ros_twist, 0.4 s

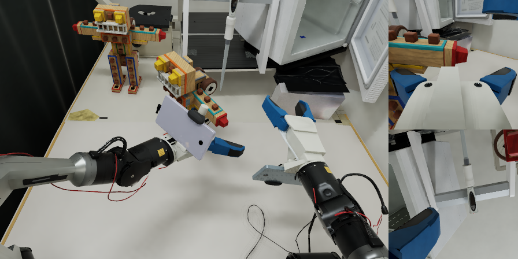R 331 -264 270, 99 6 -10, -4 98 19, 75. L 332 -125 184, 63 -76 -18, -77 -64 0, 0. Camera -136 -16 705, 66 -5 -75, -3 -100 5

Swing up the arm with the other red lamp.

right_twist: {linear: {x: 0.000, y: 0.000, z: 0.000}, angular: {x: 0.00, y: 0.00, z: 0.00}}
right_gripper: {position: 0.076}
left_twist: {linear: {x: -0.038, y: 0.050, z: -0.008}, angular: {x: 0.00, y: 0.00, z: 0.00}}
left_gripper: {position: 0.000}
